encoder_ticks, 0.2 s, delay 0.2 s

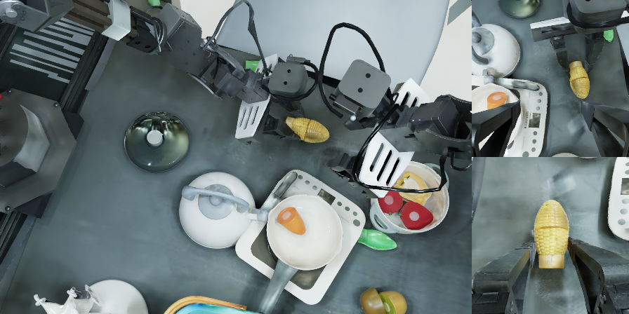R joints 33 21 33 70 -29 -46, -188 -21 34, -1 78 -63, 100 1 0, 32. L joints -17 -1 22 6 36 -9, -118 41 171, -11 -53 -84, -98 20 0, 62. Camera 143 -33 783, -31 -9 -95, -30 95 1
2428,2286,2427,2845,1723,1530,32,1854,2032,2299,2111,2461,1941,62

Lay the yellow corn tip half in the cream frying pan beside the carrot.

2475,2203,2529,2774,1503,1665,0,1845,2101,2241,2130,2470,1911,61
